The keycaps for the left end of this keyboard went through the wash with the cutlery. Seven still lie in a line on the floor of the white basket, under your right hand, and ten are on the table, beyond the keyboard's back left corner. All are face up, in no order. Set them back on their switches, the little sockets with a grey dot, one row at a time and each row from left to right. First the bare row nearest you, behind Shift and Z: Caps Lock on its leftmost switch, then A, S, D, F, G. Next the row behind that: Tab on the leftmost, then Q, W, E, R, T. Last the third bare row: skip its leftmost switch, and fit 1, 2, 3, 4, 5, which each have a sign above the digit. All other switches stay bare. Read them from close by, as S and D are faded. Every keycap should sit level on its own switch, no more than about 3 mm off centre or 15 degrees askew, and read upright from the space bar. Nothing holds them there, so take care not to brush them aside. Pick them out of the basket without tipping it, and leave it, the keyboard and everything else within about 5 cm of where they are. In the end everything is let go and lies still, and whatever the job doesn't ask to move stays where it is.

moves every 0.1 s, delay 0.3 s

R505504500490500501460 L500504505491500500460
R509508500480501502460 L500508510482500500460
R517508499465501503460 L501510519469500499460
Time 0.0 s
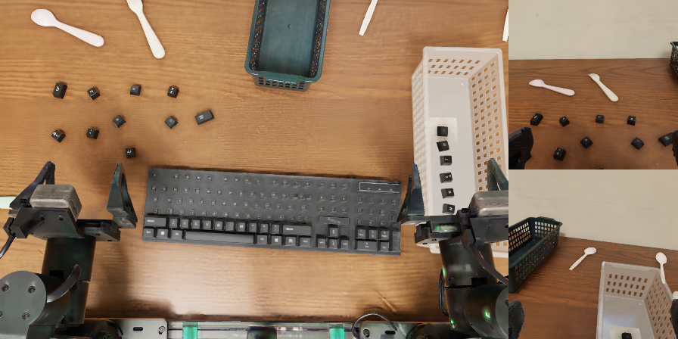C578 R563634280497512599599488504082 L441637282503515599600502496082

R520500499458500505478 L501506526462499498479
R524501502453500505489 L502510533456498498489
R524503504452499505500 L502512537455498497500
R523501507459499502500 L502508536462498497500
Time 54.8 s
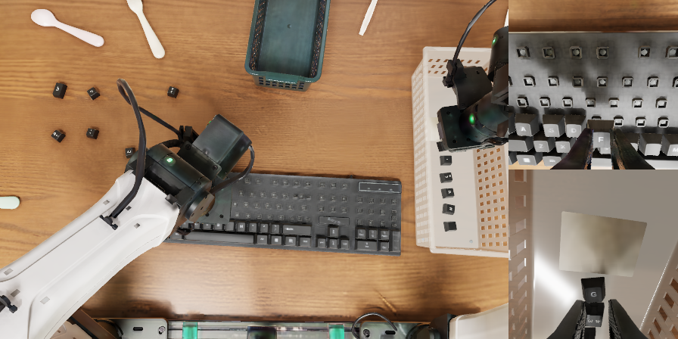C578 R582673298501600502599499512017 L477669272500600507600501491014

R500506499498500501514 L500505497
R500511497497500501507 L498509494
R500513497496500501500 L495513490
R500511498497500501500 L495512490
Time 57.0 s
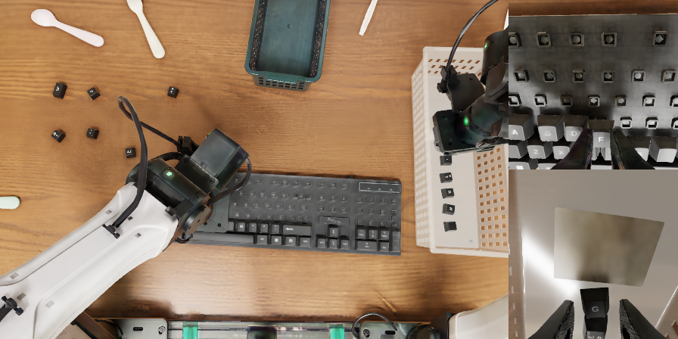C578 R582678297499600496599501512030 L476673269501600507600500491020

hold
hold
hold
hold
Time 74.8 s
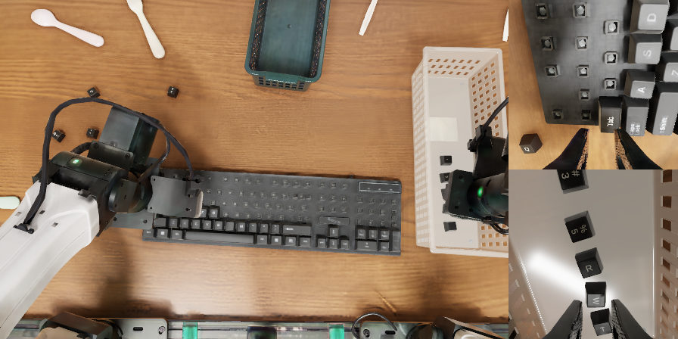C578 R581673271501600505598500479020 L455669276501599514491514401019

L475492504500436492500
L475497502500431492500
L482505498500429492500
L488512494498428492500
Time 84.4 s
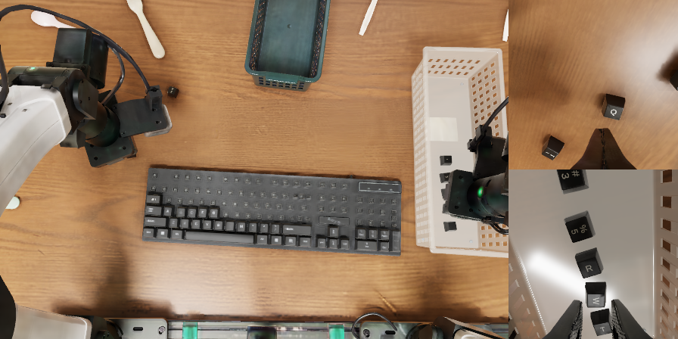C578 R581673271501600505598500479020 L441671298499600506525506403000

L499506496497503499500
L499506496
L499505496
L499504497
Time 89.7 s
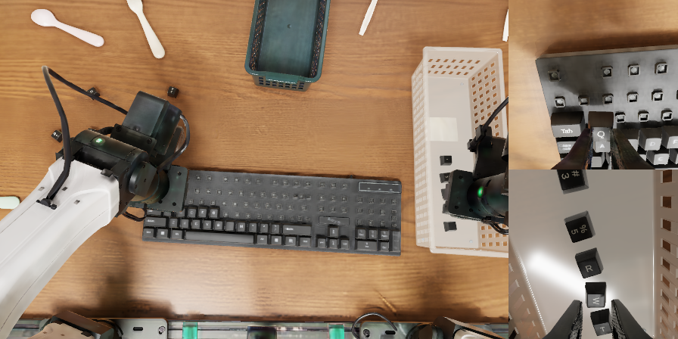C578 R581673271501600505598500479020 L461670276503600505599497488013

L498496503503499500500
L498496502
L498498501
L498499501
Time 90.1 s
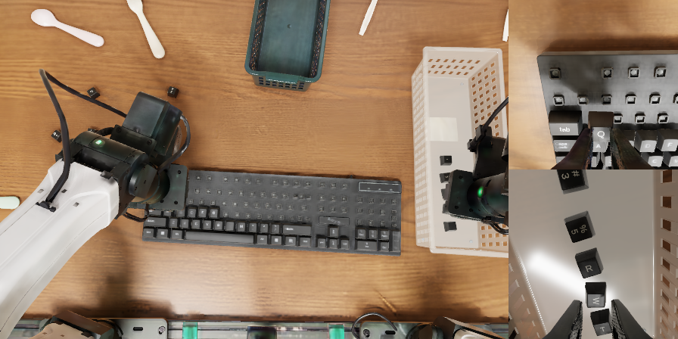C578 R581673271501600505598500479020 L462669277504600506600497491013

hold
hold
hold
hold
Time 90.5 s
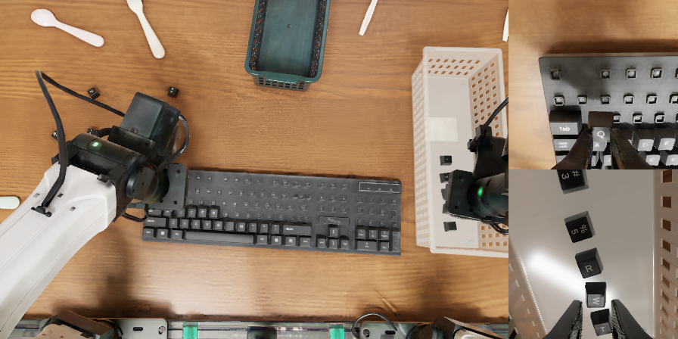C578 R581673271501600505598500479020 L462668277504600507599496491013

hold
R500503498499501500511 L498503498
R500506496497501500511 L498506496
R499511494495501501506 L497509494
R498516492492502502500 L497510493
R498516491492502502500 L497508494
R499513493494502501500 L498506495
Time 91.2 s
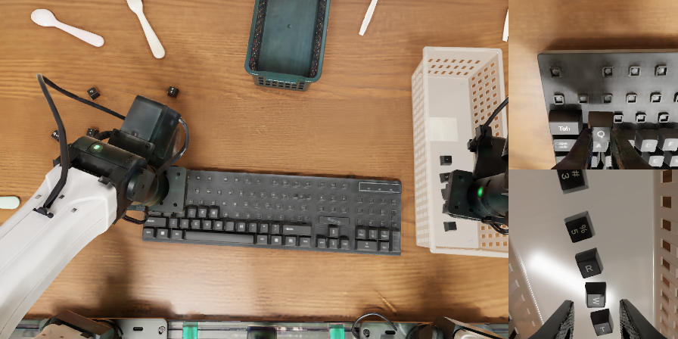C578 R581674271500600503598501479030 L461671275504600507600496491013

R500508496496501501500 L499503499
R500506496497501500500
R500505497
R500504497
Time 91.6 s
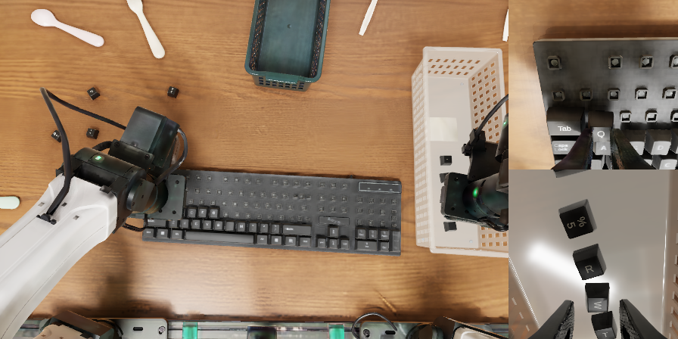C578 R581677270499600499598501479030 L460673273504600507600497491013

R500504497
R500504497
R500504497
R500503498
R499502498
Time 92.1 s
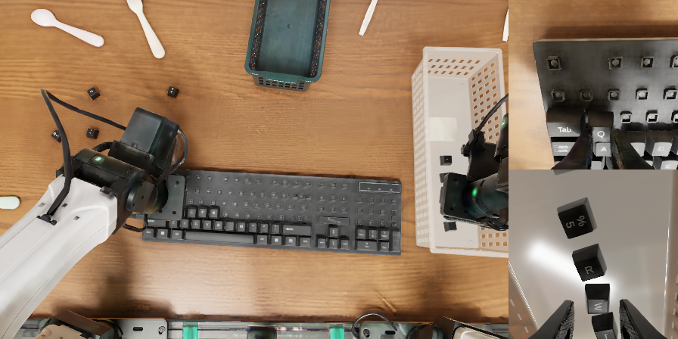C578 R581677269498600498598501478030 L460673274504600507600497491013

R499501498
hold
hold
hold
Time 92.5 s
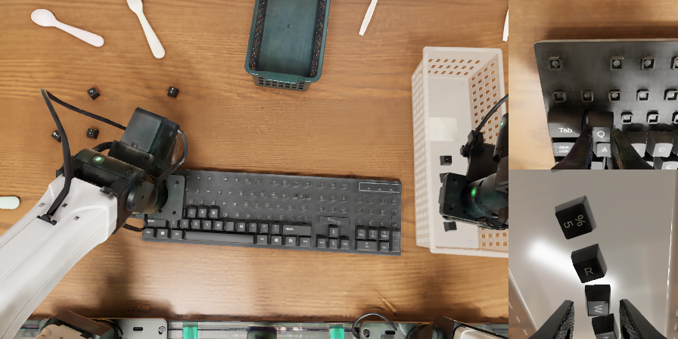C578 R581678269498600497597501478030 L460673274504600507600497491013

hold
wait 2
R500500500500500500479 L500500499500500500514
R500500500500500500479 L500499500501500500505
R500500500500500500490
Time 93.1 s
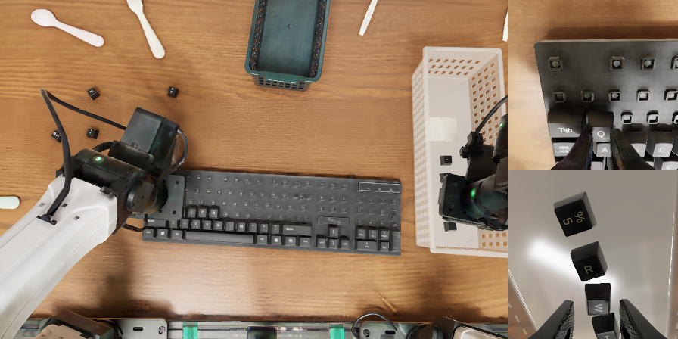C578 R581678269498600497597501477030 L460673274504600507600497491013

R500500500500500500495
R500500500500500500495
R501500500500500500495
R500500500500500500504
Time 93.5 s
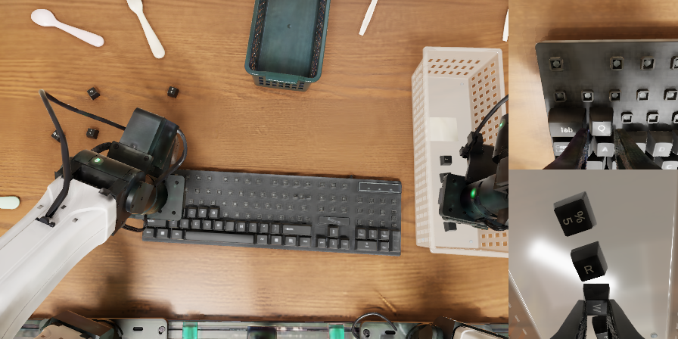C578 R581678269498600497597501477014 L460673274504600508600497491019

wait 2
R502490506505500499500 L502490504504500498500
R504480511510500497500 L504481508509500496500
R503460511510500497500 L494473518508504498500
R502445508507500498500 L484472526503508500500
R492428510505494499500 L468480544499517503500
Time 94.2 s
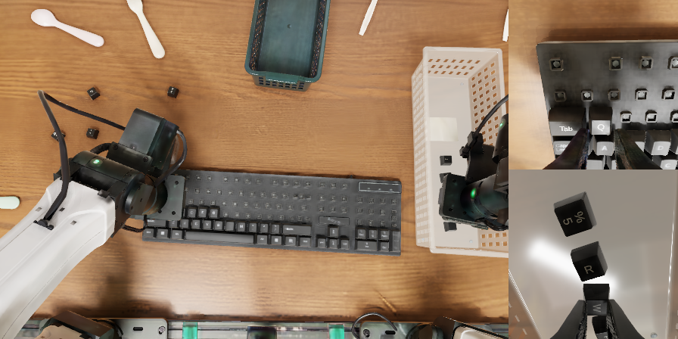C578 R581676270499600500597501478014 L461670275505599512599496490019

R483417518507489498500 L459489561499525504500
R455435521508479497500 L453499564496531505500
R432459521508471497500 L452503563495536505500
R417484514504468498500 L452503565496537504500
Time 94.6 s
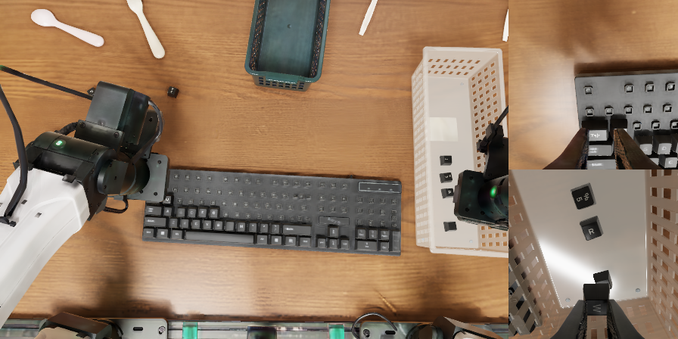C578 R578657269499600499598501481014 L452663288504599515598499483019

R415493511503470499500 L452503566497538503500
R415501511502471499500 L454505561496538503500
R415506512502471499500 L456507557496537502500
R413508514503470499500 L464516543496533502500
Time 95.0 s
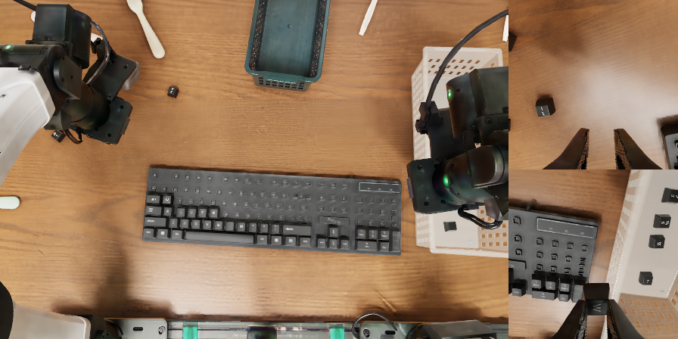C578 R553650273501600503598499521014 L436664309501600508589503454019

R412508513503469499500 L470524532497529502500
R411508513504468499500 L482525514496523501500
R411509513504467499500 L489523505496517500500
R410509513504465499500 L493514502497510500500
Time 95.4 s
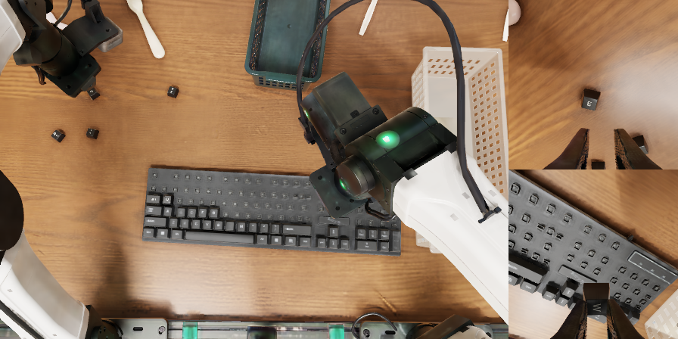C578 R520656276502600503581497558014 L424668326499600505567505426019

R409510513503464500500 L493509502498505499500
R414510510503463500500 L494507502
R421510507503462499500 L494507502
R438512498502465498500 L494507502
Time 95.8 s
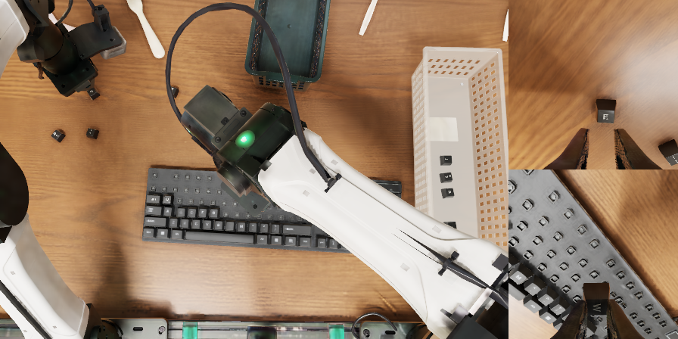C578 R494661280502600505559495580014 L423671326499600503559503419019

R450515493502468499500 L494507502
R469513489502475499500 L495506501
R480509490502481499500 L498503501
R488503495502488500500
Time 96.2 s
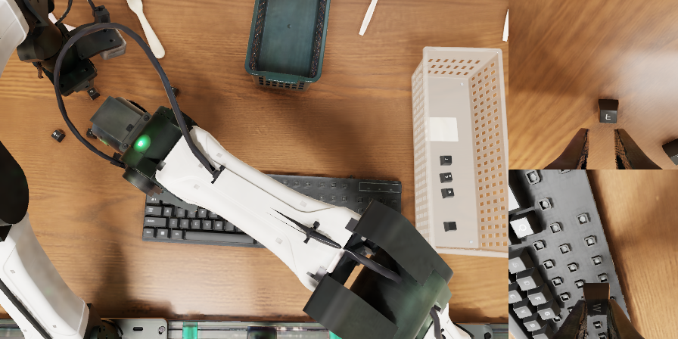C578 R471668280501600506525494597014 L422672326499600502558503419019

R491500499501493501500 L502500501
R494500500501496501500 L502500500
R494500500501497501500 L502501499
R495500500
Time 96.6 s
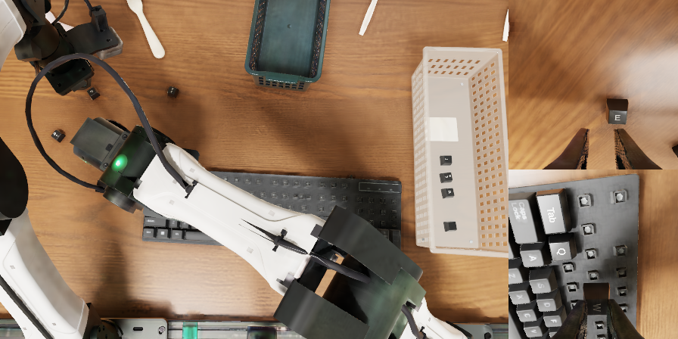C578 R469669278501600507515493599014 L421673327499600503558503419019

R496500499
R496500499
R496500499
R496500500
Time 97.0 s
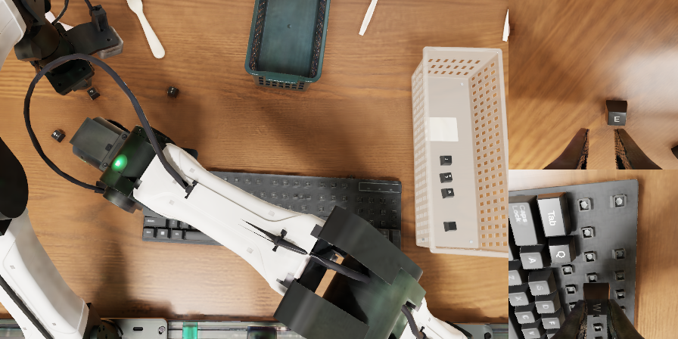C578 R469669278501600507514492599014 L421673327500600503558502419019

R497499501
R497498502
R498498501
hold
